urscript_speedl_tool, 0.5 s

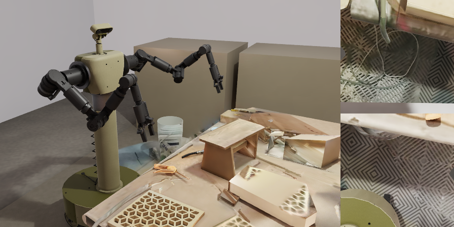R -116 736 1616, 25 96 -12, -39 -1 -92, 78. L 381 678 2342, 32 94 -13, -36 0 -93, 78. Base. Camera 876, 0 34 94, 100 0 0

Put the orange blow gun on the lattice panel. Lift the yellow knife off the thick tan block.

speedl(in_tool([0.000, 0.000, 0.000, 0.00, 0.00, 0.00]), a=5) # right
rq_move(0) # right
speedl(in_tool([0.000, 0.000, 0.000, 0.00, 0.00, 0.00]), a=5) # left
rq_move(0) # left
set_base([0.046, -0.016, 0.004])
